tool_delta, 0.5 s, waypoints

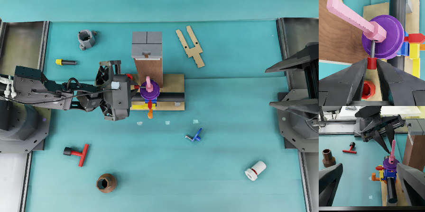R 210 438 157, -99 17 0, 1 1 100, 61. L -82 633 228, 64 69 34, 4 42 -91, 10. Camera 784, -2 96 26, 100 2 0

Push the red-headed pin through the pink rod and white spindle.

R500500500500500500499 L501501502500499500490
